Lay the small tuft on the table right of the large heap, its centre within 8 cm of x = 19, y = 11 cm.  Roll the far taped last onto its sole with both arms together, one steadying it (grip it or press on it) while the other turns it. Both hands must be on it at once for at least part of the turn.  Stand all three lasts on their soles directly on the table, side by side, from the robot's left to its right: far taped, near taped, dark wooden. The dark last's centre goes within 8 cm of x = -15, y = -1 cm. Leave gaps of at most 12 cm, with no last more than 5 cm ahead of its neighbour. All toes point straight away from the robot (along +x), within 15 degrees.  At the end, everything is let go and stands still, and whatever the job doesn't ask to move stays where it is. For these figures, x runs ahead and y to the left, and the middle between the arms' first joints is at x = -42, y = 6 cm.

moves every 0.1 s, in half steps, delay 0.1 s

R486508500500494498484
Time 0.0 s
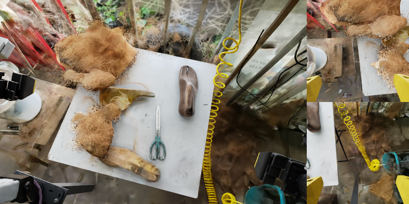C568 R579620256512590543596502470094 L412617312516587546595499469094

R470516501500486498484
R445528501499474496491
R427532502499466494500
R438524502501470494500
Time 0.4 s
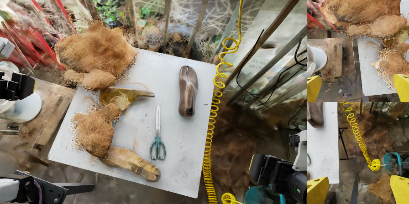C568 R573623257508590542598501478079 L412617312516587546595499469094

R438524502503468493500
R438530504503468493500
R442528503503470493500
R438528504503468493500
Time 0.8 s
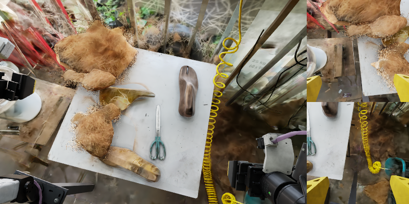C568 R562629257502590543600500496079 L412617312516587546595499469094

R436528504503466491500
R442528503503468493500
R438530504503468493500
R436530504503468493500
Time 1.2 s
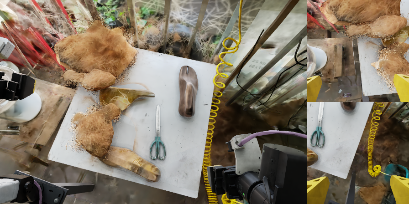C568 R551634257497591542599497513079 L412617312516587546595499469094

R440526504503470493500
R438528504503468493500
R436530504503468493500
R442528503503470495500
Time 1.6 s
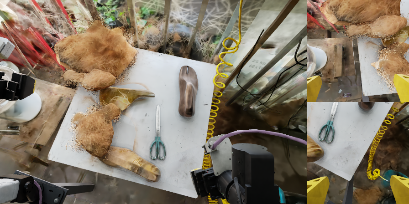C568 R541640258492591541595495531079 L412617312516587546595499469094

R440530504503468495500
R436532506503466493500
R438530504501470494500
R436534506501468494500
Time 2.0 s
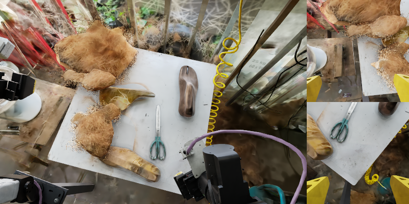C568 R530644258487591539588493547079 L412617312516587546595499469094

R434540507501468494500
R442536505501470494500
R436538504501468494500
R432538507501466496500
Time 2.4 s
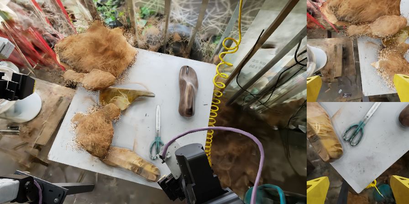C568 R520650258483592536578490561079 L412617312516587546595499469094

R438534504501468496500
R434538505499466496500
R430538503499464496500
R436536502499468496500
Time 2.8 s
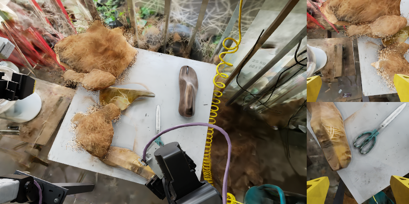C568 R510655259479592533567489573079 L412617312516587546595499469094

R433536501499466496500
R433532501500466498500
R435532500500466498500
R452520502500476500500
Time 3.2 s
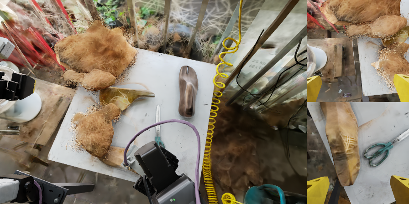C568 R500662259478593528553488584079 L412617312516587546595499469094

R458510503502480502500
R460504502502480502500
R458506503500480502500
R460506502500482502500
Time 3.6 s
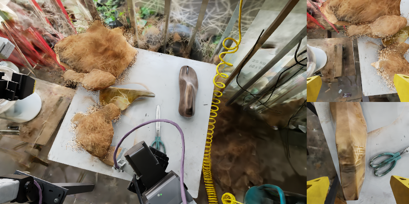C568 R495665259476594526545487588079 L412617312516587546595499469094

R466502501500484502500
R470500501500486502500
R470500501500486502500
R470500501500488502500
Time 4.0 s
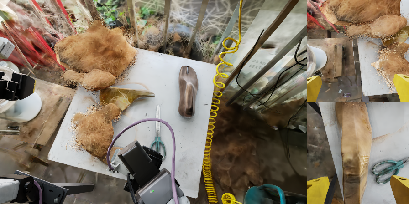C568 R491667259476594525539486591079 L412617312516587546595499469094

R471502499498488502500
R477498498498490502500
R484496499498492502500
R486494498499494504500
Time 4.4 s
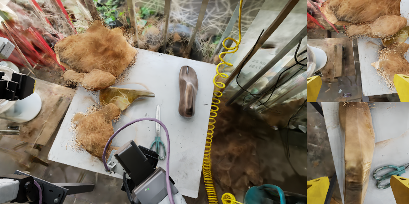C568 R489668259475594524536486592079 L412617312516587546595499469094

R486494498499494504500
R488494498498496502500
R488496498
R491496495
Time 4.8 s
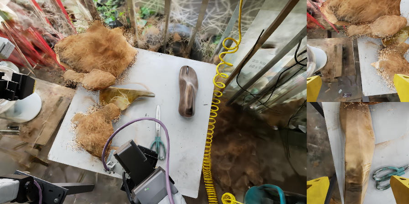C568 R488668260474594524535486593079 L412617312516587546595499469094

R495500495
R499502494
hold
hold
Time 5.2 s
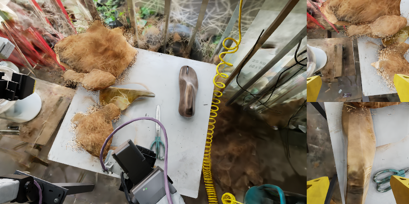C568 R487667259473594523534487593079 L412617312516587546595499469094

hold
hold
hold
hold
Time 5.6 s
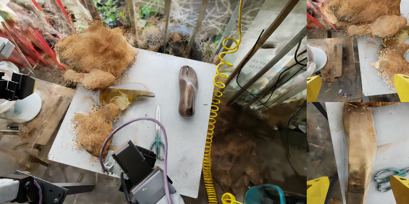C568 R487668259474594523534487593079 L412617312516587546595499469094

R499520504504498501500
R497542507507498503500
R492560511506498501500
R488572512
R485562519
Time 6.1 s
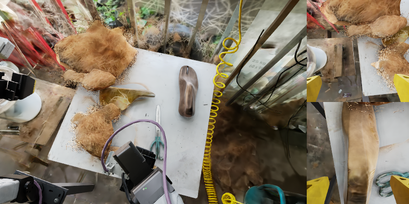C568 R487673259473594523533487593079 L412617312516587546595499469094

R485550519507500503500
R492530515507500503500
R497518509506500501500
R501510504504500501460
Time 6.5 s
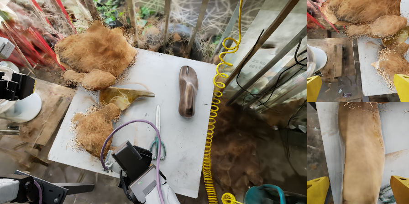C568 R484680262473593524533486593079 L412617312516587546595499469094

R504510501504500499460
R508512499502500498460
R508512497502500498460
R508512497502500498460
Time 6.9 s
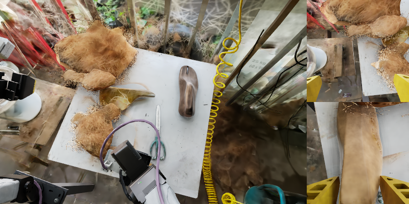C568 R484679262472593525533485593051 L412617312516587546595499469094

R508512497500500498460
R508504499
R508494499
R530480487499506496490
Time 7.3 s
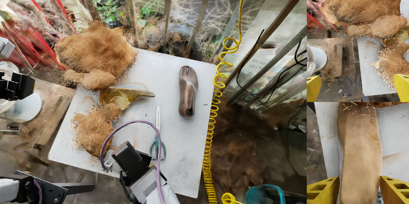C568 R484679262471592525533485593051 L412617312516587546595499469094

R555466475499512496490
R558464472499512496490
R561452476500526498490
R559442490502540502490
R546442507507552505490
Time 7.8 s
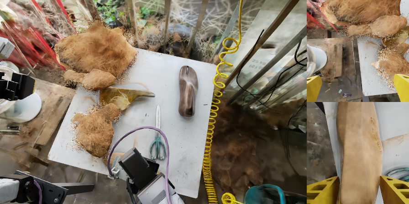C568 R491678256477595523536487592051 L412617312516587546595499469094

R531444519509558507490
R517450532511560508490
R510456535511562508490
R504454540513564508490
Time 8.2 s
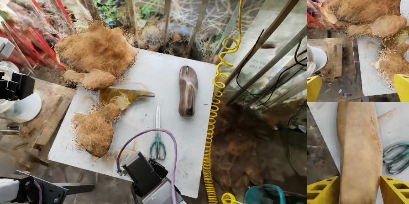C568 R497677255485595526557487581051 L412617312516587546595499469094

R497452543513562508490
R488452549514562510490
R484452551516562510490
R480454554515564508490
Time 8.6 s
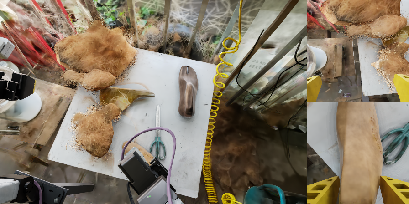C568 R498676257493596529576487563051 L412617312516587546595499469094

R478456552515564506490
R474456555515564506490
R474458555517564505490
R474458555517564503490
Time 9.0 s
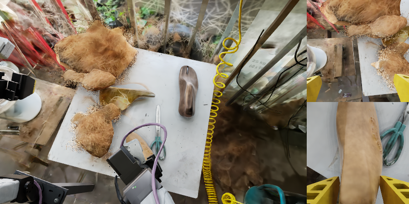C568 R494676261501596530590486541051 L412617312516587546595499469094

R474458555515564504490
R476458552514564502490
R480458550514564502490
R492458538514548500490
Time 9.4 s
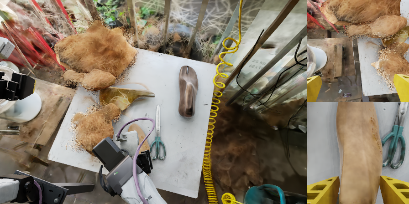C568 R489676267509595529598486515051 L412617312516587546595499469094

R495460533514544500490
R499460531514542496490
R495460533514540496490
R497460531514532498490
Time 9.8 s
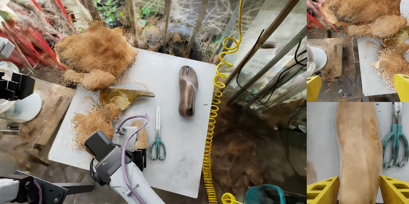C568 R486677271514595527599486495051 L412617312516587546595499469094

R502458526514528498490
R504456524514528496490
R500458528513528494490
R499460531513530494490
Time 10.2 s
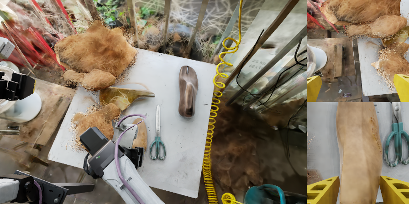C568 R484677273517595525598487483051 L412617312516587546595499469094

R504460526513524494490
R511460518511518494490
R516458512511512494490
R514458512511508494490
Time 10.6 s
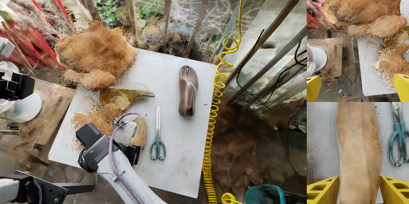C568 R482677274519595524596487475051 L412617312516587546595499469094

R512458514513506494490
R511458517513506494490
R510462515511504494490
R508470511510502496490
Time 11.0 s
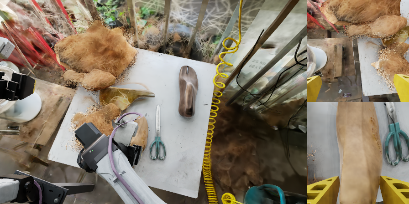C568 R483675275521594525595486472051 L412617312516587546595499469094

R507482505506502497490
R506490501
R502490500
R498492500
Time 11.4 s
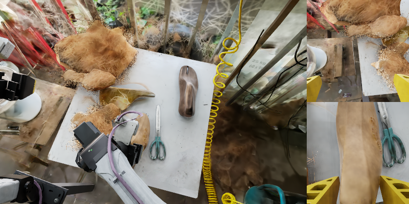C568 R484673276524593527594484471051 L412617312516587546595499469094

R496492503
R496492503
R496492503
R496492503
R496492503
R498494500
R498494500
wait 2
